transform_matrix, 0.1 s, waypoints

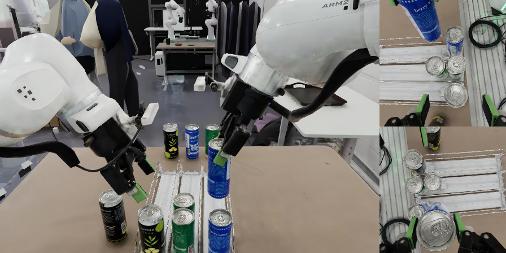R 355 -76 269, 2 42 -91, 100 -5 0, 53. L 308 75 219, -3 -53 -85, -100 5 0, 78. Camera -140 -21 567, 90 1 -43, 1 -100 -1
right matrix: 0.049 0.999 0.023 0.355 0.905 -0.054 0.421 -0.076 0.422 0.000 -0.907 0.269; gripper: 0.053
left matrix: -0.038 -0.999 -0.026 0.308 -0.847 0.046 -0.530 0.075 0.531 0.001 -0.848 0.219; gripper: 0.078

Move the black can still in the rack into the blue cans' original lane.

right matrix: 0.050 0.998 0.024 0.352 0.905 -0.055 0.421 -0.076 0.422 0.000 -0.907 0.269; gripper: 0.014
left matrix: -0.032 -0.999 -0.021 0.307 -0.846 0.038 -0.531 0.072 0.532 0.001 -0.847 0.206
